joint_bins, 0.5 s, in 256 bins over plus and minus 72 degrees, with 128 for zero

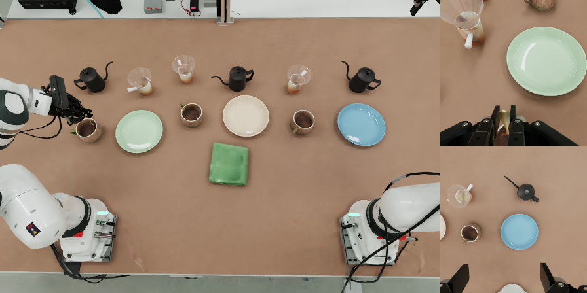R joints 0 -6 -2 -92 1 82 -2, 492 -536 498, -7 1 -100, 1 -100 -1, 89. L joints -45 -32 69 -164 -4 153 94, 382 542 129, 20 -49 -85, -93 -37 -1, 17. Camera -92 12 1041, 35 1 -94, 1 -100 -1

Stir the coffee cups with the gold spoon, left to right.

128 128 128 128 128 128 128 255 142 124 117 120 130 129 125 1
